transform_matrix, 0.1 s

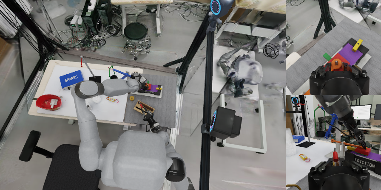R 387 -8 158, 79 57 -24, 59 -81 0, 14. L 604 -34 128, 42 -38 -82, -73 -68 -7, 30. Camera 62 -32 1294, 36 2 -93, 10 -99 1
right matrix: 0.190 0.588 0.786 0.387 0.144 -0.809 0.570 -0.008 0.971 0.004 -0.239 0.158; gripper: 0.014
left matrix: 0.533 -0.733 0.423 0.604 -0.632 -0.677 -0.377 -0.034 0.562 -0.067 -0.824 0.128; gripper: 0.030

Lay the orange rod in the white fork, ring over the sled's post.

right matrix: 0.191 0.587 0.786 0.387 0.144 -0.809 0.570 -0.008 0.971 0.004 -0.239 0.158; gripper: 0.000
left matrix: 0.537 -0.733 0.417 0.602 -0.631 -0.677 -0.378 -0.032 0.560 -0.060 -0.827 0.125; gripper: 0.058
